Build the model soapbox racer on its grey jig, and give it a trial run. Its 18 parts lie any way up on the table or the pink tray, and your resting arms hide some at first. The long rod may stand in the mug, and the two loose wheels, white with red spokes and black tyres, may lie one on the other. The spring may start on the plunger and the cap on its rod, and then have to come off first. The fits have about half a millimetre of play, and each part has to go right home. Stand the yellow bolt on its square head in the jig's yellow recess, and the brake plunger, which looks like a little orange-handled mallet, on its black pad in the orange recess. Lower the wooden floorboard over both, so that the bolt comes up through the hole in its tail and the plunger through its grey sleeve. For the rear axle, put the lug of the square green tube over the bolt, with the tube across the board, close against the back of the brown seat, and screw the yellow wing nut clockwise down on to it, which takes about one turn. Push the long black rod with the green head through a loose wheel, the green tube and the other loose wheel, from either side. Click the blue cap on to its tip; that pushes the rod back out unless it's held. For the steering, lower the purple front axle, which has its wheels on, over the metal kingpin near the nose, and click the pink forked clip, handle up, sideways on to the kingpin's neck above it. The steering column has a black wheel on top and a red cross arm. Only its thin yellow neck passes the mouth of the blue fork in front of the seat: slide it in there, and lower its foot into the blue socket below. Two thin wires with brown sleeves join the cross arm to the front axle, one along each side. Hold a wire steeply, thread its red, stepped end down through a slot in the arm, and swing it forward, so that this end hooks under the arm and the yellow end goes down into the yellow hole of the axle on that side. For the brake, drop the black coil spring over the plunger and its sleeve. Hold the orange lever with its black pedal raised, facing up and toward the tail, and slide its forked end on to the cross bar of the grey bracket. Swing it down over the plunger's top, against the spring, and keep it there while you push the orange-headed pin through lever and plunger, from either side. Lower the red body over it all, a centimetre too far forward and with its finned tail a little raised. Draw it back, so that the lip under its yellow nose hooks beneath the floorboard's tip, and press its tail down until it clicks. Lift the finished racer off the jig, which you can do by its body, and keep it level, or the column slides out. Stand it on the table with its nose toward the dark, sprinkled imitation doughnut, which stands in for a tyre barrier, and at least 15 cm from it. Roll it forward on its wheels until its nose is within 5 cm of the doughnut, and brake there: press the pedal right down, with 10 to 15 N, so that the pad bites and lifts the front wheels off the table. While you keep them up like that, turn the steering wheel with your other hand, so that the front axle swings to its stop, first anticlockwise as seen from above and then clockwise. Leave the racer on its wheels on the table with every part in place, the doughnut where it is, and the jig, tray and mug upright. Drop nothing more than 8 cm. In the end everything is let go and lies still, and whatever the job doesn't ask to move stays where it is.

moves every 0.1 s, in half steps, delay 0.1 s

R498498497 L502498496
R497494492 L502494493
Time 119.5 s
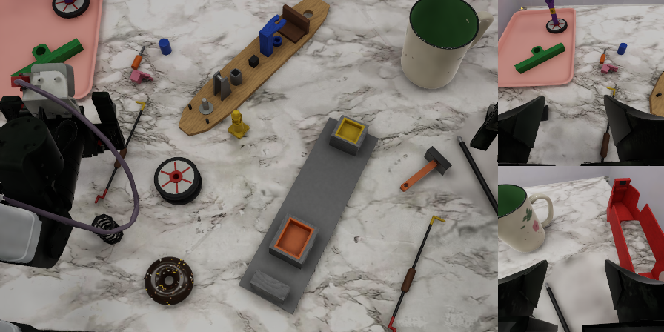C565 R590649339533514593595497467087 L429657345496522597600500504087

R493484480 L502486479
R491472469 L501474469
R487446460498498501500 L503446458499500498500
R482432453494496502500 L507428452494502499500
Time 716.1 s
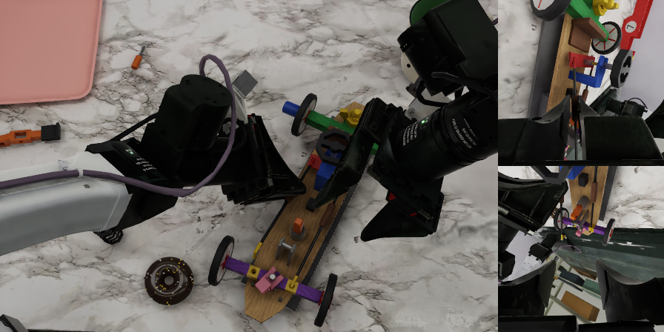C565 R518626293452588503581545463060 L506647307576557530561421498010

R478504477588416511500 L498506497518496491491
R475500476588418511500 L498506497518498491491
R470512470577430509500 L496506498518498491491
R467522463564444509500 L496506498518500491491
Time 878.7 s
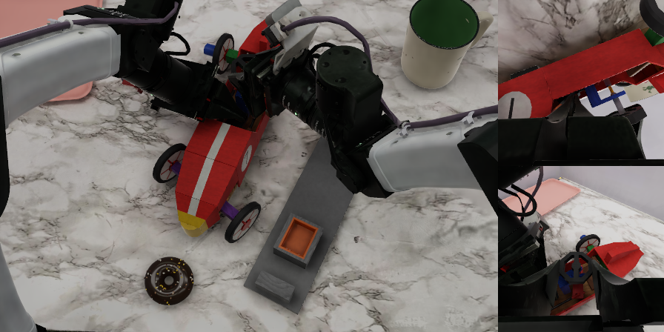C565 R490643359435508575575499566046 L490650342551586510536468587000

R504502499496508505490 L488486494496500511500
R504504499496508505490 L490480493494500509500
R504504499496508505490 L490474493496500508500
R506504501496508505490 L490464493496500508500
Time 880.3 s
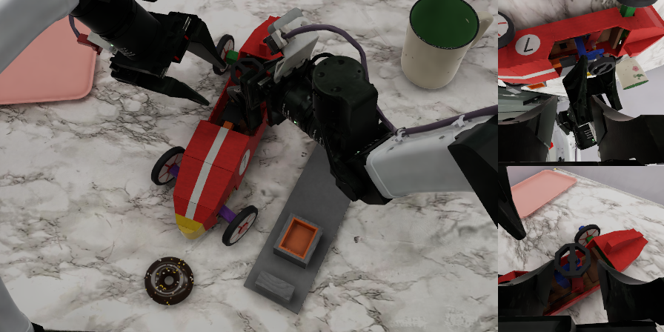C565 R491648358438513577578503562063 L482625343542590506537477590052

R508456491511498504500 L475390476508504494500
R524446475510498503500 L485414476507504492500
R535434463510500503500 L490424480508504491500
R531434469510500503500 L494430485511504492500
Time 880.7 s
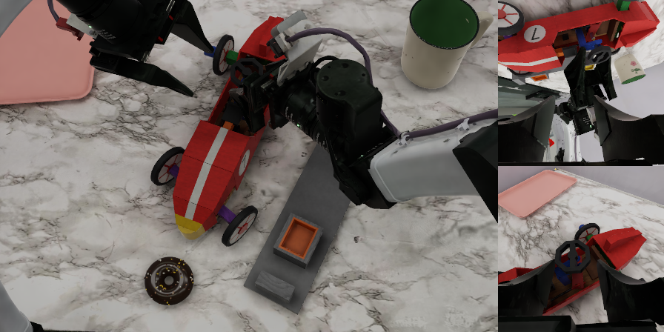C565 R493647356438512577578503562063 L479619342541591504538478590055

R529436473510500503500 L496432491513504490500
R528452477507500502500 L497432492513502490500
R531466474 L498430494514502489500
R527468479 L498436494513502490500
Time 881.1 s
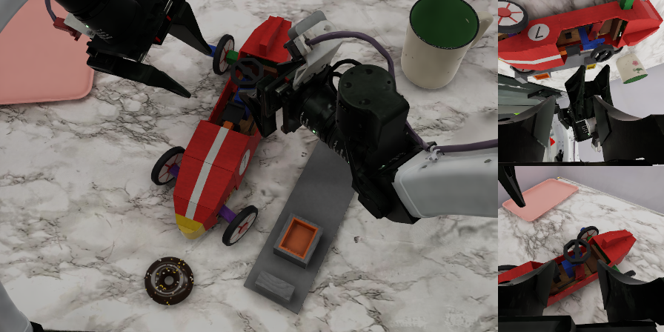C565 R496640351438509578578503562063 L478617341541591504538478590055

R524466485 L502452493511502492500
R522472489 L504476495504502495500
R520478490 L506502498
R520480490 L504512502
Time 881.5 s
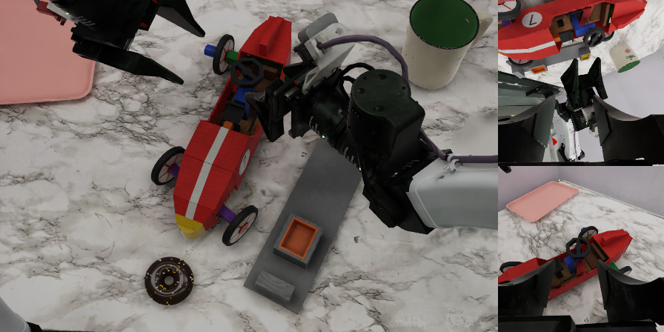C565 R498637348438508578578503562063 L478608339545589510538471588055

R520480487 L502514503
R520478487 L501514504
R516480491 L502514506
R512484496 L501514504
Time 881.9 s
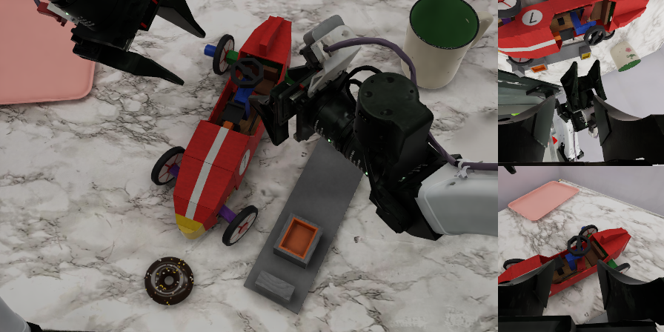C565 R500635346438508578578503562063 L478608339545589509538471588055

R509488498 L501512504
R509490498 L502506503
R509490498
R510490500
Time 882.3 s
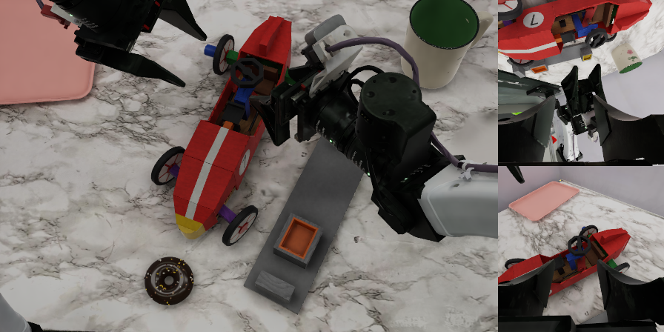C565 R500635346437508577578503563063 L478610340545589508538473589055

R508492501
R506498501
hold
hold
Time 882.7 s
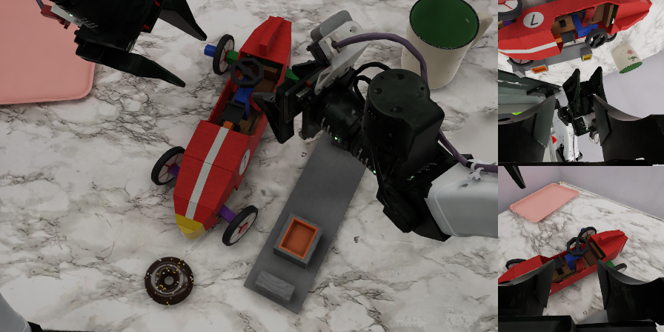C565 R501633346437508577578502563063 L478610340545589508538473589055

hold
hold
hold
hold
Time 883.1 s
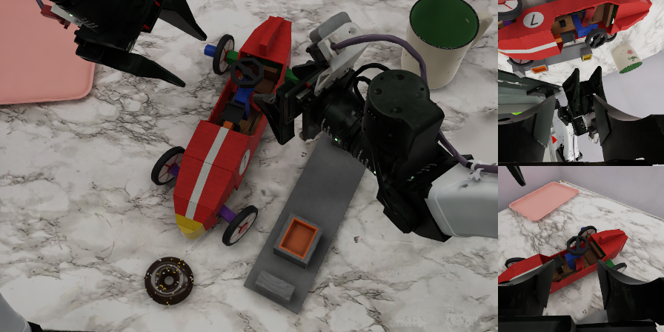C565 R501634346437508577578502563063 L478610340545589508538473589055

hold
hold
hold
hold
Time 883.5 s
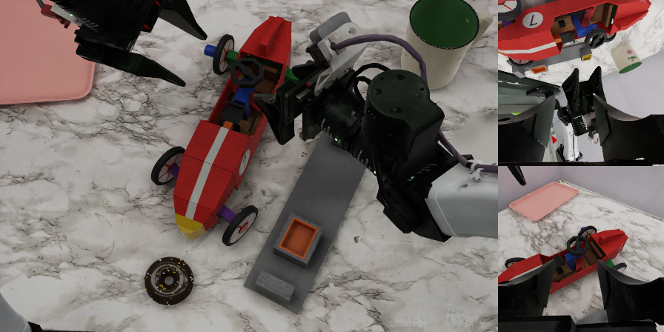C565 R501634346437508577578502563063 L478610340545589508538473588055

hold
hold
hold
hold
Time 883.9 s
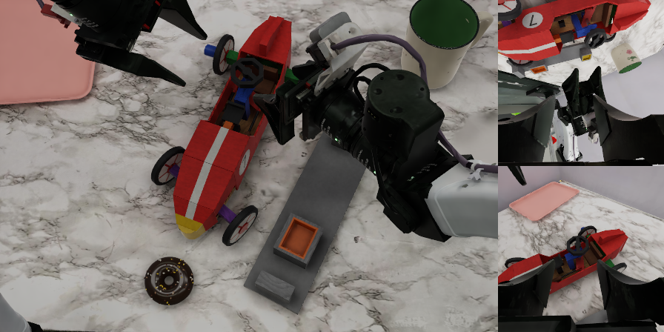C565 R501634346437508577578502563063 L478610340545589508538473588055

hold
hold
hold
hold
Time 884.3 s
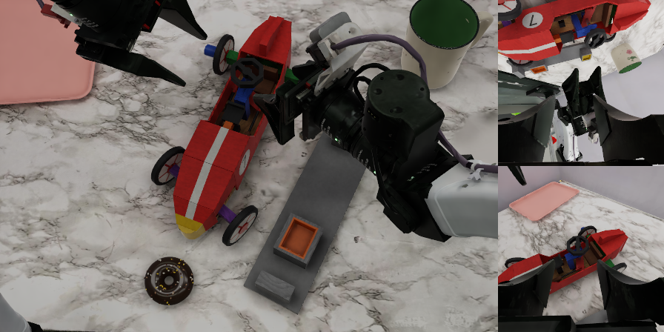C565 R501634346437508577578502563063 L478610340545589508538473588055

done
